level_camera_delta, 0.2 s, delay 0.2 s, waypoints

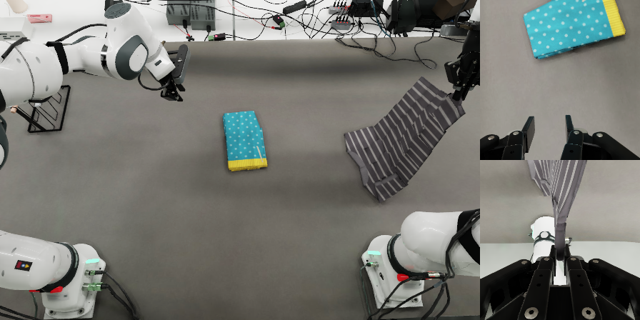R 592 636 460, -2 81 -58, 100 1 -2, 11. L -205 838 609, 25 97 0, -14 4 -99, 40. Camera 1043, 1 92 39, 100 -1 0

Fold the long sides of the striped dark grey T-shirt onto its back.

R541528484510495499489 L500500500501500500499
